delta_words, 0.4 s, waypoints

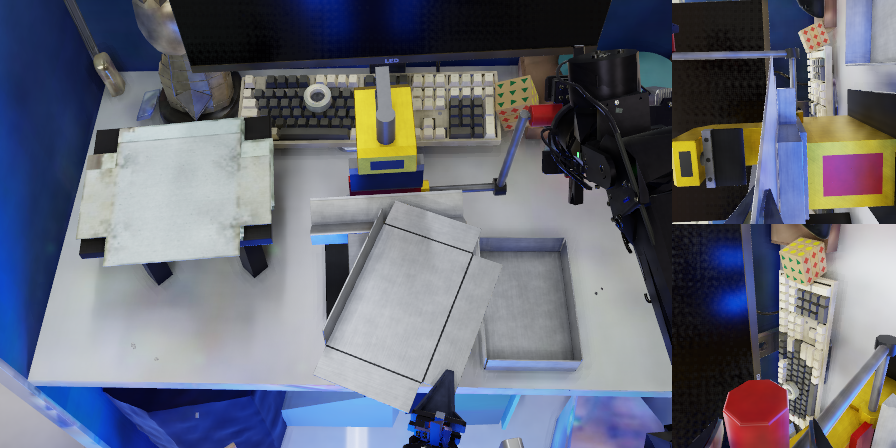R 213 694 561, -2 64 77, 2 77 -64, 40. L 75 857 301, 28 1 96, -1 100 -1, 2. Camera 1011, -6 85 52, 100 7 0

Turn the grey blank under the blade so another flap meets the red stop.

R right 0 tipaway 0 open 1 L right 28 up 4 away 40 tipaway 1 ccw 22 close 2
